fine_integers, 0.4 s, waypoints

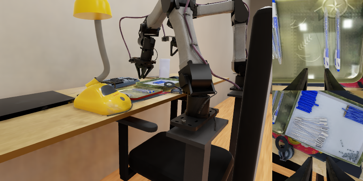R 351 -151 205, 33 16 -93, 41 -91 -1, 17. L 382 96 89, 24 0 -97, -3 -100 -1, 22. Camera -182 794 198, 64 -74 -20, -76 -66 0
35108,-15138,20500,-29306,-6251,-5578,1745,38224,9639,8901,-31126,418,-3786,2177

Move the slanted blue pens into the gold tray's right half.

35108,-15137,20502,-29298,-6241,-5599,1818,36434,11814,14301,-30879,1704,-6392,2184
